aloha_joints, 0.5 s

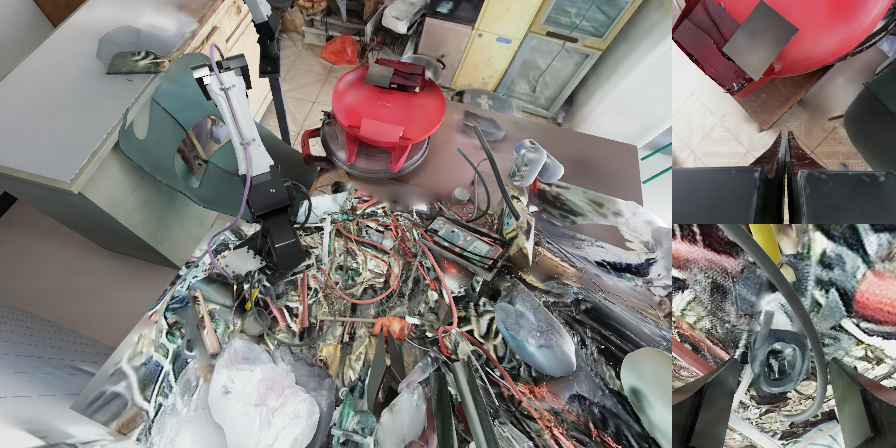R joints -71 80 50 -48 22 60, 46 -559 79, -30 -31 -90, -72 69 0, 74. L joints -18 67 66 -44 34 40, 265 141 246, 38 -71 -59, -92 -36 -16, 0. Camera 171 -829 810, 3 45 -89, 100 -7 0
[-0.321, 1.166, 1.153, -0.770, 0.591, 0.703, 0.00, -1.246, 1.390, 0.881, -0.842, 0.388, 1.047, 0.85]

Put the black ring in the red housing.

[-0.321, 1.166, 1.153, -0.770, 0.591, 0.703, 0.00, -1.246, 1.422, 0.916, -0.862, 0.382, 1.049, 0.76]
